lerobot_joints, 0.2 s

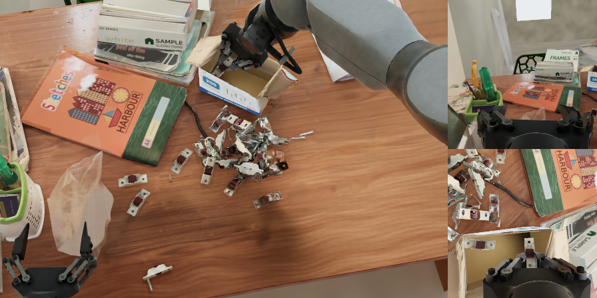R joints 28 74 -103 40 25 29 -40, 720 -95 57, 22 34 -91, 63 66 40, 16. L joints 98 -73 -35 -129 -11 17 1, 416 226 146, 95 -12 -27, -14 -99 -4, 89. Camera 117 11 1006, 41 -7 -91, -17 -98 0
{"right_j1.pos": 28.4, "right_j2.pos": 74.0, "right_j3.pos": -103.1, "right_j4.pos": 39.8, "right_j5.pos": 24.8, "right_j6.pos": 29.0, "right_j7.pos": -39.8, "right_grip.pos": 17, "left_j1.pos": 98.2, "left_j2.pos": -73.1, "left_j3.pos": -34.8, "left_j4.pos": -129.1, "left_j5.pos": -10.6, "left_j6.pos": 17.5, "left_j7.pos": 0.8, "left_grip.pos": 100}

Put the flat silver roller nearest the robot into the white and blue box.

{"right_j1.pos": 27.2, "right_j2.pos": 74.1, "right_j3.pos": -103.0, "right_j4.pos": 38.7, "right_j5.pos": 24.5, "right_j6.pos": 29.2, "right_j7.pos": -39.2, "right_grip.pos": 0, "left_j1.pos": 98.2, "left_j2.pos": -73.1, "left_j3.pos": -34.8, "left_j4.pos": -129.1, "left_j5.pos": -10.6, "left_j6.pos": 17.5, "left_j7.pos": 0.8, "left_grip.pos": 100}
